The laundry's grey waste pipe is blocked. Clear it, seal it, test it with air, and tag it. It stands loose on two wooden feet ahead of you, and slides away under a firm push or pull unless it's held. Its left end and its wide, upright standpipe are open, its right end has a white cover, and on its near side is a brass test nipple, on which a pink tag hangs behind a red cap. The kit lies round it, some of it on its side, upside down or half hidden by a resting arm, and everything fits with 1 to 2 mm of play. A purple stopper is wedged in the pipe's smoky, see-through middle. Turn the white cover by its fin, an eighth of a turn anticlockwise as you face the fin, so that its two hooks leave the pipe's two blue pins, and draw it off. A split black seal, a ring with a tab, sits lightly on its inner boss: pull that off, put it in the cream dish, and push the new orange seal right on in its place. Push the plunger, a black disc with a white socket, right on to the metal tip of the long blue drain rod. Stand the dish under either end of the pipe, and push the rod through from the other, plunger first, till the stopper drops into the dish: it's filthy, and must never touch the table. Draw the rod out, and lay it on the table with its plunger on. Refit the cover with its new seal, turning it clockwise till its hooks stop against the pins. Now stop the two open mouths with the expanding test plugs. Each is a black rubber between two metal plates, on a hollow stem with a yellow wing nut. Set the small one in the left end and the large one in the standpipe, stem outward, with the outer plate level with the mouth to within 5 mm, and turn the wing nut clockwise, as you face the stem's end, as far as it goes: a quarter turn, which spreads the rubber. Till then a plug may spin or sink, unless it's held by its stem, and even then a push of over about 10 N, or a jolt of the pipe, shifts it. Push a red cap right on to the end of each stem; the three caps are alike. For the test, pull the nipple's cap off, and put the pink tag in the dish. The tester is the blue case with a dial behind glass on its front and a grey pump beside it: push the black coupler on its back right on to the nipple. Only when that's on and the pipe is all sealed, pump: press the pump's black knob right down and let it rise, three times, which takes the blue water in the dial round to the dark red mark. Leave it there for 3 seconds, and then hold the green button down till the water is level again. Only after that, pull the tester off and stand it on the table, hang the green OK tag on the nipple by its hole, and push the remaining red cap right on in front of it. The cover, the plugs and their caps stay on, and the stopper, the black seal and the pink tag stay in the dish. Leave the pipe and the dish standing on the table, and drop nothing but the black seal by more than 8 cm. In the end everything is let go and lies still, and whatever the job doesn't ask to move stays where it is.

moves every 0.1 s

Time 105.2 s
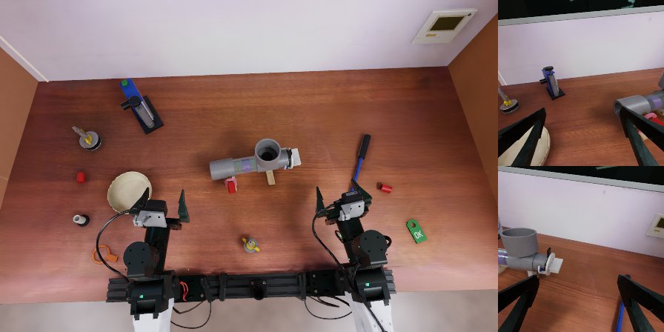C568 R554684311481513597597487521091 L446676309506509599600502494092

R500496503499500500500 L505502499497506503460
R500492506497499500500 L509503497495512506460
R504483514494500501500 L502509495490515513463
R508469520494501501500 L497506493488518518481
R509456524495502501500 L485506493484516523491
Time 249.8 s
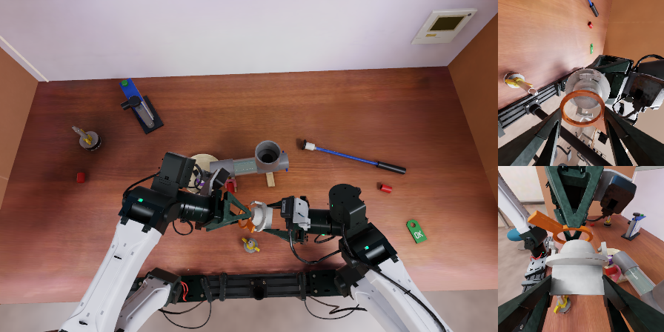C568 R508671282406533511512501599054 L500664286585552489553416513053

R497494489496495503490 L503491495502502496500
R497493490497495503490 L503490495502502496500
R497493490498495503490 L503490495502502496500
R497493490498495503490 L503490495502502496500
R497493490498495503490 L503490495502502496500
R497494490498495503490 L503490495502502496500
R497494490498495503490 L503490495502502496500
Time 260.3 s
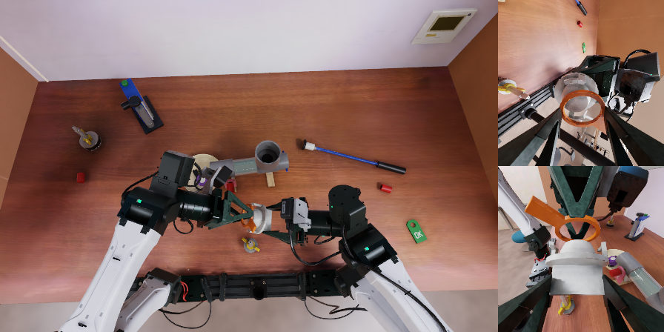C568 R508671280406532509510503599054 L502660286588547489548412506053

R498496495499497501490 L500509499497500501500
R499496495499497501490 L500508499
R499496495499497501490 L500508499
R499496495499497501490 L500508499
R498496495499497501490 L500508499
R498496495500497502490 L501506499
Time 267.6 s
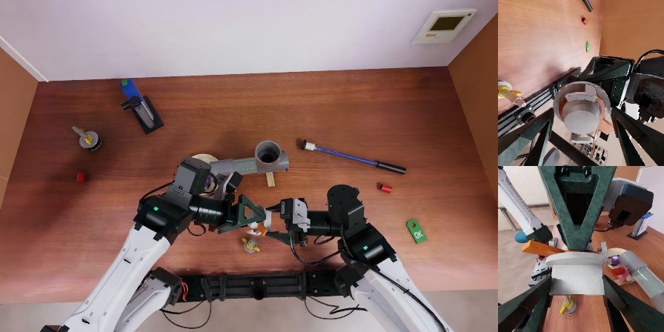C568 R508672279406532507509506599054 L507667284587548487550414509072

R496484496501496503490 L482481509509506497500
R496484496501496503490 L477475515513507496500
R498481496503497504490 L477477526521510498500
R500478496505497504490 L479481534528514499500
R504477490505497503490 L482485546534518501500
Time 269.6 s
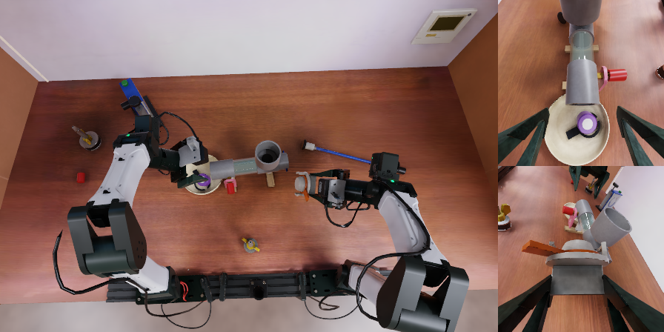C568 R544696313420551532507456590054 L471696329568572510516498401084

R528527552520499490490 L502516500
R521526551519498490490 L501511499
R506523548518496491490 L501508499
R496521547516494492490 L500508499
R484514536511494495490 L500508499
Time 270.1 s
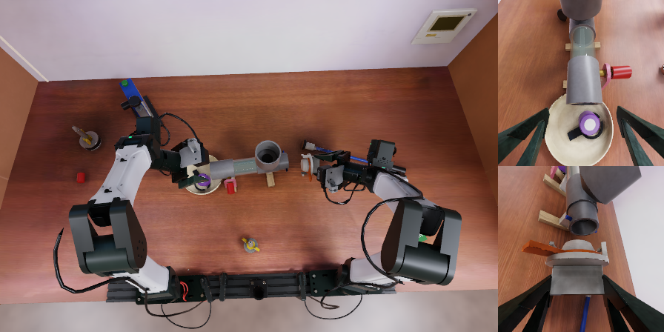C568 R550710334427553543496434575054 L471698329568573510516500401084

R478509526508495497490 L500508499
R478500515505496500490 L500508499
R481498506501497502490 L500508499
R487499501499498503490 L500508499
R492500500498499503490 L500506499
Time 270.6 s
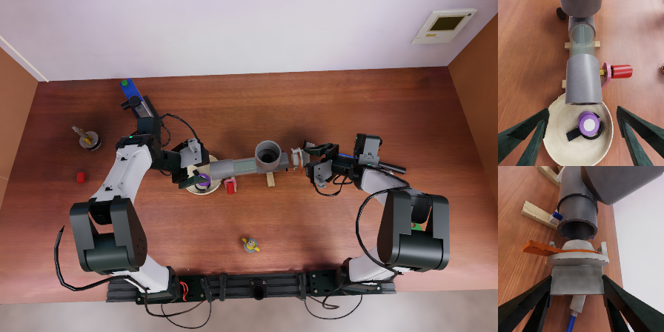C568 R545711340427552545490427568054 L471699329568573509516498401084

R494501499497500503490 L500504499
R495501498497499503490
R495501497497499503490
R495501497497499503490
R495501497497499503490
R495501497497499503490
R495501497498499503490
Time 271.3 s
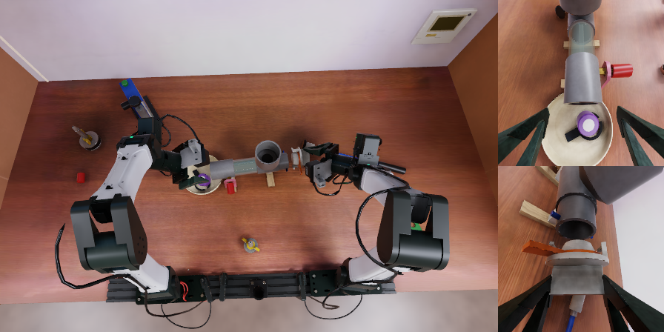C568 R545711340428552545490428568054 L471700329568573509515497401084

R495501497498499503490
R495501497498499503490
R496500498498498503490
R496500498498498502490
R496500499499498502490
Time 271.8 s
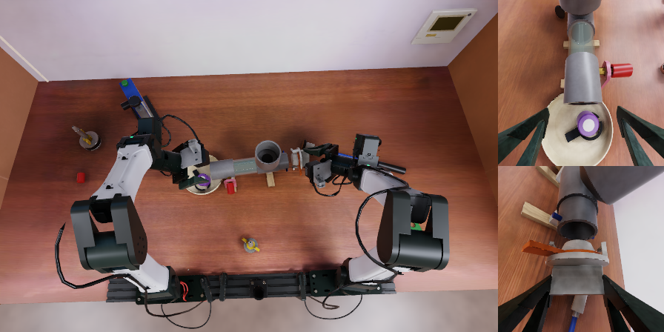C568 R544711339428552545491428569054 L471700329568573508515497401084

R496499499
R496499499
R496499499
R496499499
R496499499
R496499500
R497499500
R498498501
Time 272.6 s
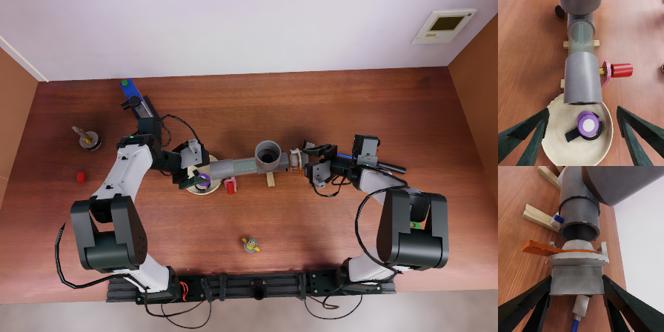C568 R544712339427552543491429570054 L471700329568573508515497401084

R499497501
R499497501
R499497501
R499497501
R499497501
R499498501 L503502500499499499500
R499498501 L506505501
R500498502 L512510502
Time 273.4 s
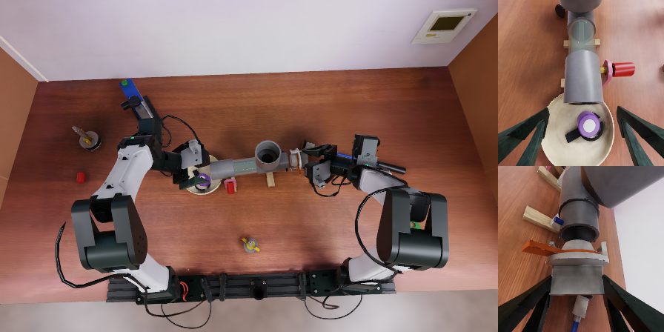C568 R543711339426552543491429570054 L472701329568573509515498401084

R500498502 L518513501498498499500
R500498502 L520514500497498499500
R500499502 L518513499497499499500
R500498502 L512509500
R500498502 L509506500
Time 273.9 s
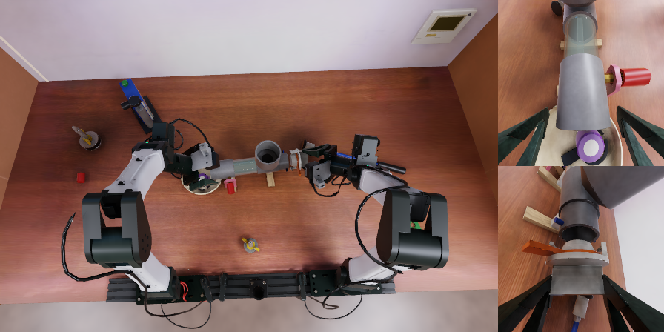C568 R543711339426552543491429570054 L478707330569572509515498401084

R500498502 L505502500499499499466
R500498502 L504500500499499499466
R500499502 L503499500499499499483
R500499502 L503499501499499500493
R500498502 L503499501499499500493
R500499502 L503499501499499500493
R500498502 L503499501
R501499502 L503499501
R501498502 L502500500
R501499502 L501501500499499501490
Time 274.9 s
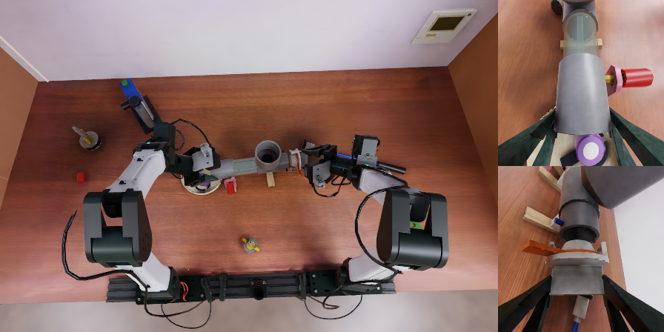C568 R543711339426552543491429570054 L478708330569572509515498401058

R501499502 L499506498498499503490
R501498502 L497510496496499505490
R501498502 L495513495496499506490
R501498502 L494515494495499507490
R501498502 L493518493494499508490
R501498502 L492520492494498509490
R501498502 L491522491493498510490
R501499502 L491522490493498510490
R501499502 L491523490493498510490
L491524489492498510490
L491524489492498510490
L491524489492498510490
L491524489492498510490
L491524489492498510490
L491524489492498510490
L491524489492498510490
L491524489492498510490
L491524489492498510490
R499500500 L491524489492498510490
R498500500499501500490 L491524489492498510490
R495500499 L491524489492498510490
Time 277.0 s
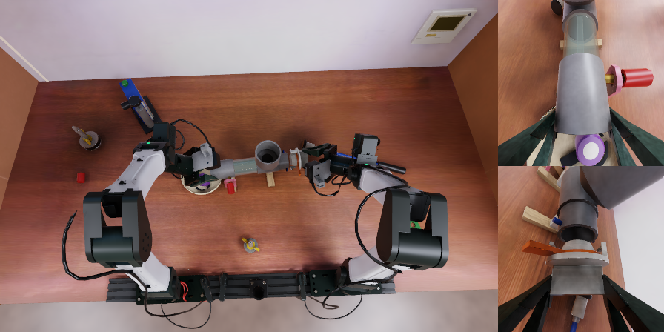C568 R543711339426551543491429569054 L478708330569572509515498401058

R492500498 L491524489492498510490
R492500497500500500490 L491524489492498510490
R494501496 L491524489492498510490
R497502496 L491524489492498510490
R497503495 L491524489492498510490
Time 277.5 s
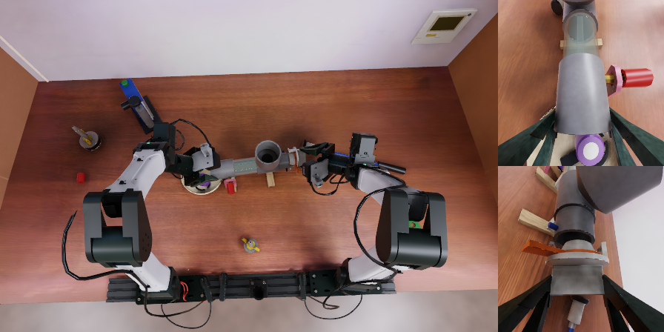C568 R541710340425550543490428568054 L478708330569572509515498401058

R498503495 L491524489492498510490
R498503495 L491524489492498510490
R498503495 L491524489492498510490
R498503495 L491524489492498510490
R498503495 L491524489492498510490
R498503495 L491524489492498510490
R498503495 L491524489492498510490
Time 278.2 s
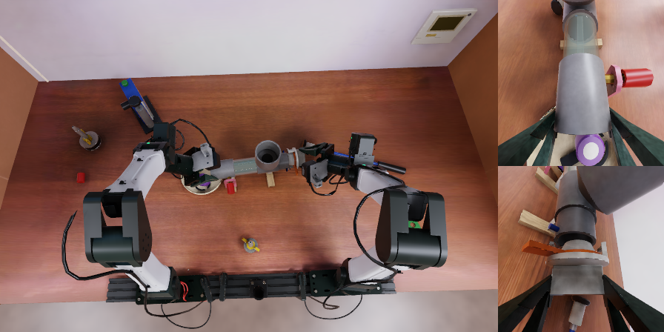C568 R541711339425551543491428569054 L478708330569572509515498401058

R499501496 L491524489492499510490
L491524489492498510490
R500498499 L491524489492498510490
R500497499 L491524489492498510490
R500497499 L491524489492498510490
R500497499 L491524489492498510490
R500497499 L491524489492499510490
R500497499 L491524489492498510490
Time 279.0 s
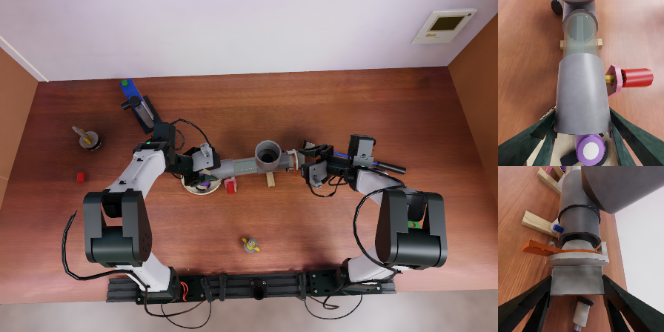C568 R541712338426552542491429570054 L478708330569572509515498401058

R500497500 L491524490492498510490
R500497500 L491524489492499510490
L491524489492498510490
L491524490493498510490
L491524489492498510490
R499500500 L491524489492498510490
L491524489492498510490
R497500500499501500490 L491524489492498510490
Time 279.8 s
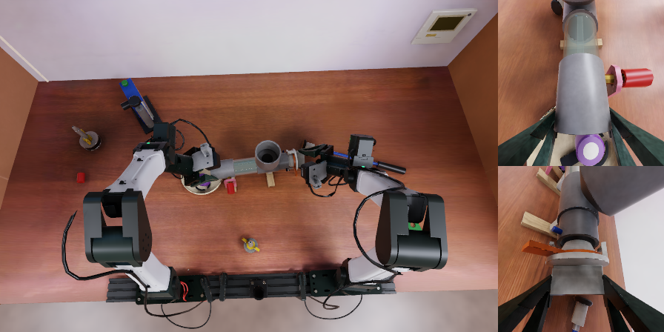C568 R540711338426551543491429569054 L478708330569572509515498401058

R496500500 L491524489492499510490
R494500499 L491524489492499510490
R493500499 L491524490492498510490
R492499498499500501490 L491524490493498510490
R492499498499499502490 L491524490493499510490
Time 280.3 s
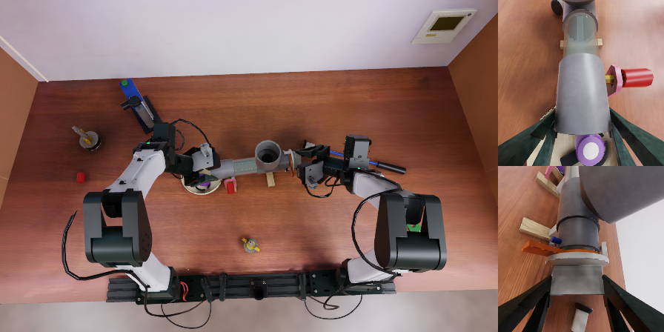C568 R537711338425551543491429570054 L478708330569572509515498401058

R493498498 L491524489492498510490
R492498496500498502490 L491524489492498510490
R492498495500497503490 L491524489492498510490
R491497495500496503490 L491524489492499510490
R491497494500496503490 L491524489492498510490
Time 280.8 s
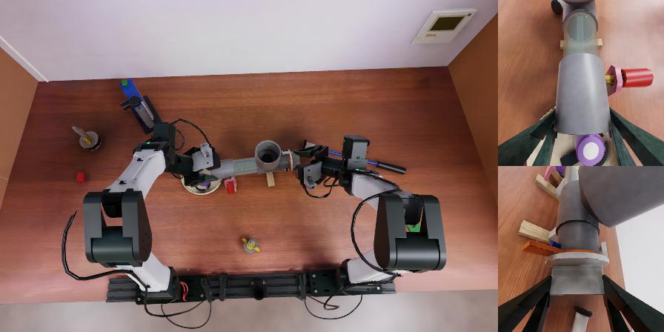C568 R536711338425551543491429569054 L478708330569572509515498401058

R490497494499495503490 L491524490492498510490
R490497494499495503490 L491524489492499510490
R490497495500495503490 L491524489492499510490
R490497495500495503490 L491524490493498510490
R490497494499495503490 L491524490493498510490
R490497494499495503490 L491524489492498510490
R490497495500495503490 L491524489492498510490
R490497495500495503490 L491524489492498510490
R490497495499495503490 L491524489492499510490
R490497495499495503490 L491524489492498510490
R490497495500495503490 L491524490492498510490
R490497495500495503490 L491524489492498510490
R490497494499495503490 L491524489492499510490
R490497494499495503490 L491524489492498510490
R490497495500495503490 L491524490492498510490
R490497495500495503490 L491524489492499510490
R490497495499495503490 L491524489492499510490
R490497495499495503490 L491524490493498510490
R490497495500495503490 L491524490493499510490
R490497495500495503490 L491524489492499510490
R490497494499495503490 L491524489492498510490
R490497495499495503490 L491524490493498510490
R490497495500495503490 L491524489492499510490
R490497495500495503490 L491524489492499510490
R490497495499495503490 L491524489492499510490
R490497495499495503490 L491524490493498510490
R490497495500495503490 L491524490493499510490
R490497495500495503490 L491524489492499510490
R491497495497496503490 L491524489492498510490
R491498495495496502490 L491524490493498510490
R491497497490496501490 L491524489492499510490
R491496498486496501490 L491524489492499510490
R491496499483496501490 L491524489492498510490
R490497500482496501490 L491524490493498510490
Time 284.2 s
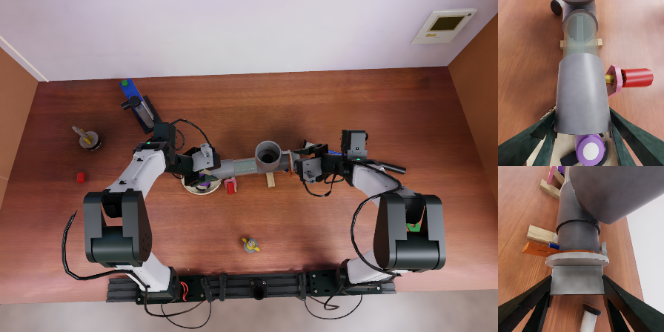C568 R537711336428561534490443582054 L478708329569572509515498401058

R490497501482495502490 L491524490492498510490
R490497502482495503490 L491524489492498510490
R489498502482496503490 L491524490492498510490
R489498503482496503490 L491524490492498510490
R490498503482496503490 L491524490492498510490
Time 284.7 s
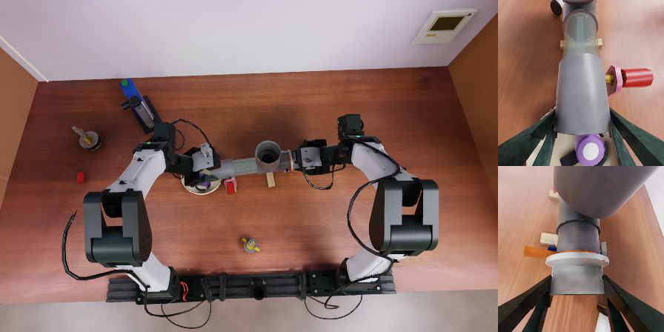C568 R537710335430570514488470595054 L478708329569572509515498401058

R489498504481497503490 L491524490492498510490
R489498504481497503490 L491524490492498510490
R490499505481498503490 L491524490492498510490
R489499505483498504490 L491524490492498510490
R489499505484499504490 L491524490492498510490
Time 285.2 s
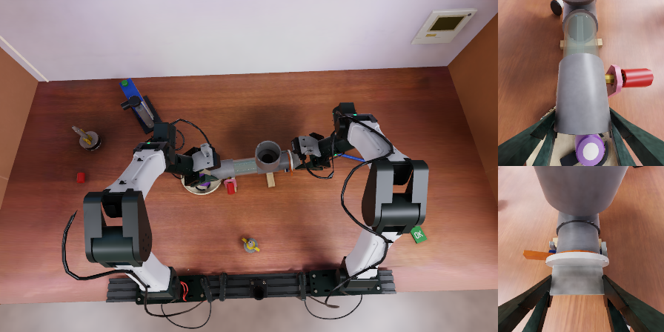C568 R537709334432573493487497599054 L478708329569572509515498401058

R489499505489499504490 L491524490492498510490
R489499505492499505490 L491524490492498510490
R489499504494500505490 L490524489493499510490
R489499502495500505490 L490524489493499510490
R489500501495501505490 L490525489493500510490
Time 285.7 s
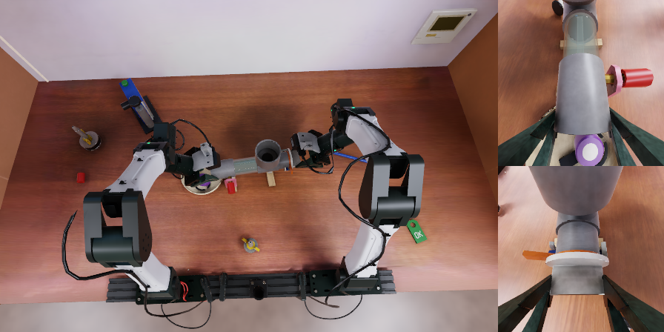C568 R537709335433574489486501599054 L478707330569572509516497401058

R489500501495501505490 L490525489493500510490
R489500501495501505490 L490525489494500510490
R489500501495501505490 L490524490494500510490
R489500501495501505490 L490525489493500510490
R489500501495501505490 L490525489493500510490
R489500501495501505490 L490525490494500510490
R495502500495500504490 L492511497498499507490
R500504499496500502490 L493498504502499504490
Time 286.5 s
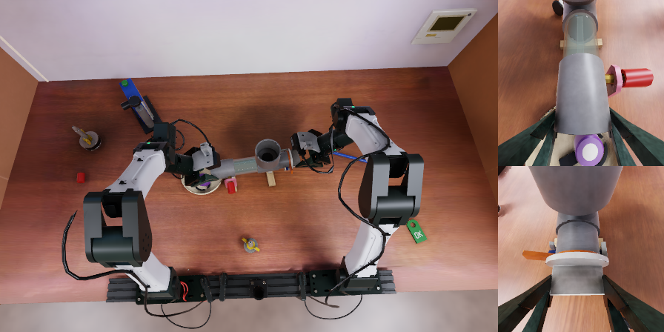C568 R537709335433574489485502599054 L478707330569572509516496401058

R502504498498500501490 L495492505503499502527
R505504497499500499490 L497487507504499500527
R504503497499501500527 L497486507505500500517
R504503497499501500527 L496485508506500500500
R504500499500500500516 L491480507507501501500
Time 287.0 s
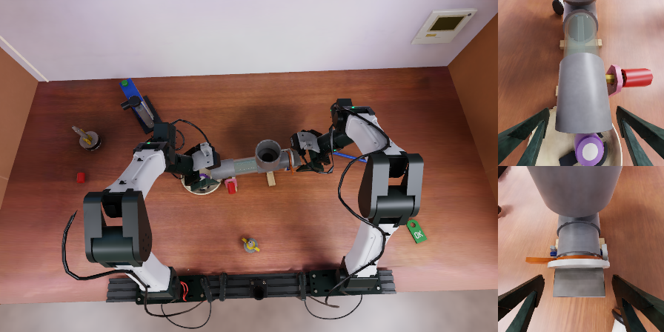C568 R537709335433573488486503599079 L478707329569572509516496401084

R505496502502499500500 L487475506508502501500
R509491502 L477469504507500500500
R514487503503498500500 L469464506508496500500
R519483506505499500500 L457463512510485498460
R522482509506499500500 L449464518512476496460
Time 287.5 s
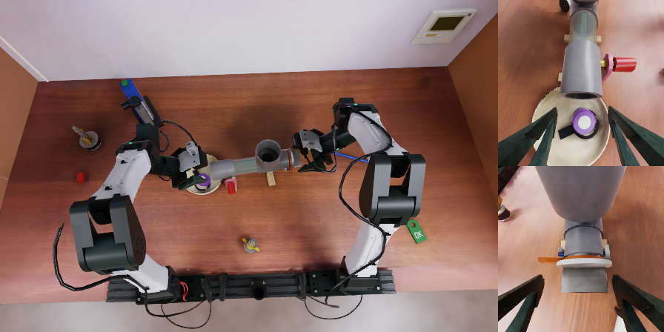C568 R539706333433573486486506599079 L467702329568571515526495404054

R522484508506499500500 L439473519512466495477
R519486509506499499500 L434484516509459493500
R514491507505499499500 L431491513507455492500
R512494506505499499500 L430493512506453490500
R510497504504499499500 L430497510505453489500
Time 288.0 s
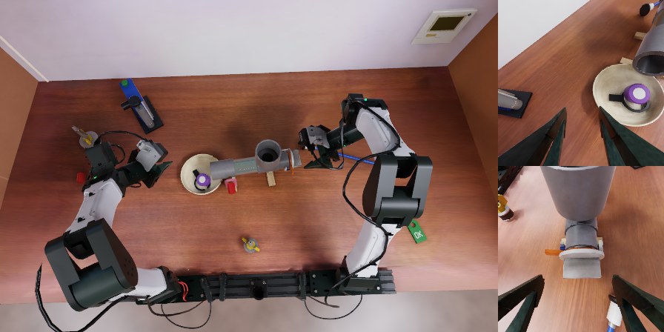C568 R542702334432572487486504599079 L437699341550559563573511432041

R510497504504499499500 L429501509503453488500
R509497504504499499500 L426502509504451489500
R509497504504499499500 L421501510505450490500
R509497504503499499500 L417502509506448489500
R509497504503499499500 L413506509507447489500
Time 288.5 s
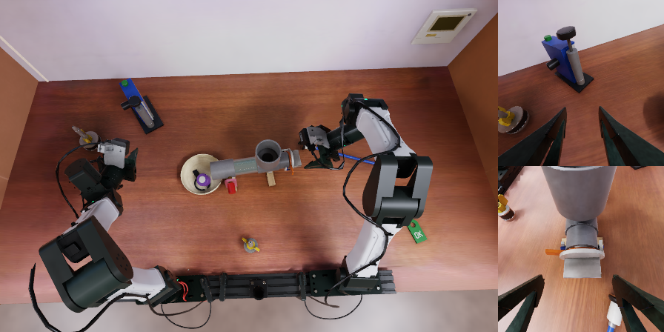C568 R542702334432572487486504599079 L407696349508542590598512485041

R509497505504499499500 L413508506508446489500
R509498504504499499500 L412509503509445489500
R509499504504499499500 L415509503509448490500
R509499504503499499500 L416503505510451492500
R509498504503500499500 L429493514510462497500
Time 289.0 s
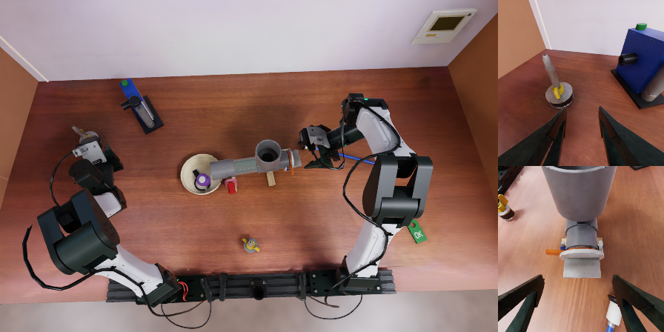C568 R542702334432572487485504599079 L379703353462535585591499541041

R509499504503500499500 L441487519509473501500
R509499504503500499500 L459487517507483502500
R509499504503499499500 L472488514505490503500
R509499504503499499500 L481486509504493503500
R509499504503500499500 L485485506503494504500
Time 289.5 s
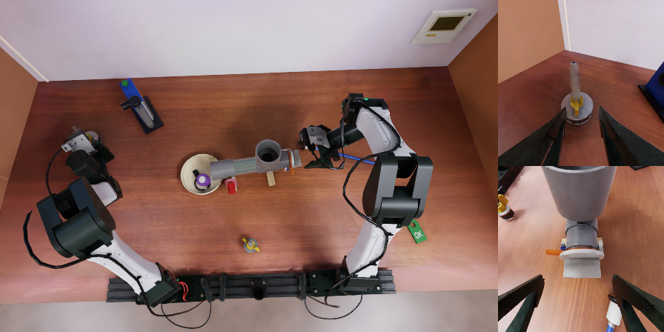C568 R542702334432572487485504599079 L368703358450533580584495554041

R509499504503500499500 L487484505503495504500
R509499504503500499500 L488485504503495504500
R509499504503499499500 L489485505503496504500
R509499504503499499500 L489486504502496503500
R508499504503499499500 L489486504502496504500
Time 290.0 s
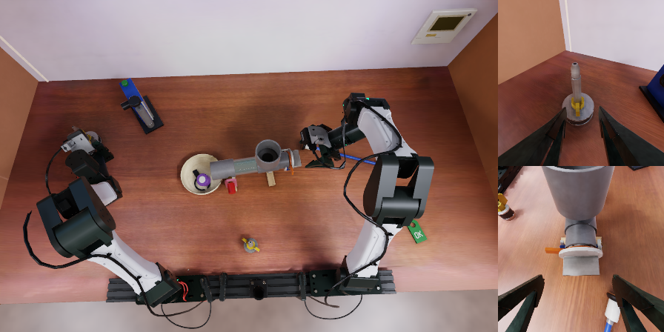C568 R543702335432572488486503599079 L368703358450532580584495554041

R506500503 L489485505503496504500
R506500503 L489486505503496504500
R506500502 L489486504502496504500
R506500502 L489486504502496503500
R506500502 L489485504502496504500
R506500502 L489485505503496504500
R506500502 L489485505503496504500
R505500502 L489485504502496503500
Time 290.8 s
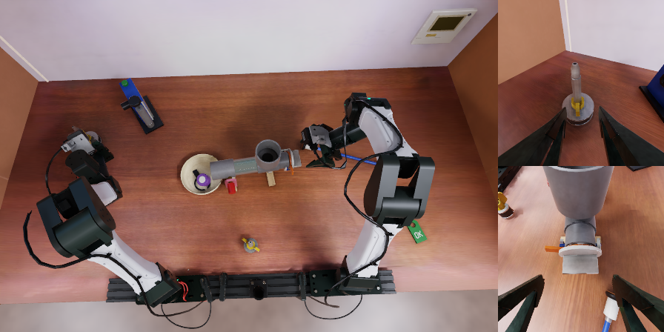C568 R543701335432572489485502599079 L368703358450532580584495554041

R504500502 L489486504502496503500
R502501501 L489485505503496504500
R502502500 L489485504503496504500
R501502500 L489485504502496504500
R501502500 L489485504502496504500
R501502500 L489485504503496504500
R501502500 L489485505503496504500
R501502499 L489485505503496504500
R501502500 L489485505502496504500
R500502499 L489485504502496504500
R500502500 L489485504503496504500
R500502500 L489485504503496504500
R500502500 L489486504502496503500
R500502500 L489486504502496503500
R500502500 L489486504502496504500
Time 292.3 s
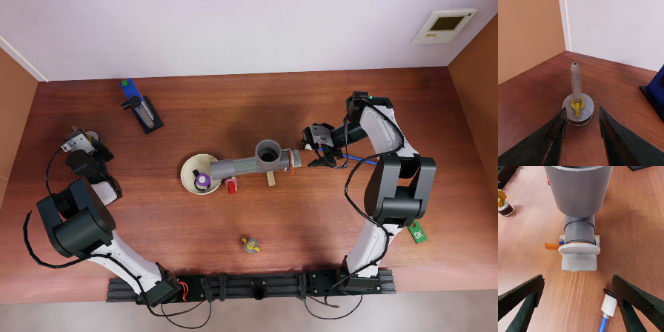C568 R544701336433573489485501599079 L368703358450532580584495554041

R500502500 L489486504502496504500
R500502500 L489486504502496504500
R500502500 L489486504502496504500
L489486504502496503500
L491488503502496503500
L494493501501497502500
L496496501
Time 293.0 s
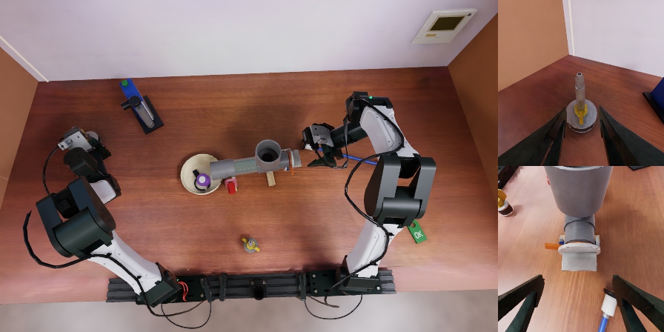C568 R544701336433573489485501599079 L366701358447530579582496557041

L497496501
L497496501
L497496501
L497496501
L497496501
L494496504
L492497507
L490500512
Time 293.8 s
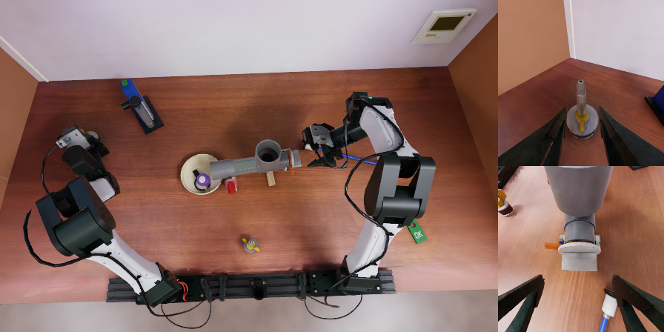C568 R544701336433573489485501599079 L364699360446528579582497557041

L490505512
L490506511
L494505507
L494504506
L494503506
